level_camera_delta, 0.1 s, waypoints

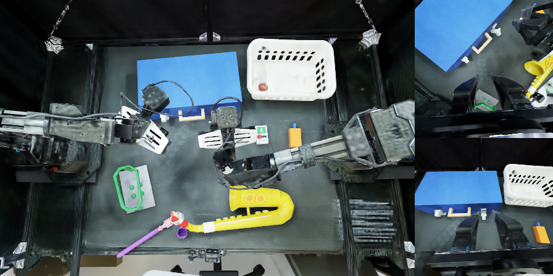R 33 707 224, -5 56 83, 100 -3 8, 28. L -145 684 173, 32 92 25, 78 -10 -62, 29. Camera 860, -2 98 22, 100 2 0

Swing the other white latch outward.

R496489496498500503501 L491524516501479506499
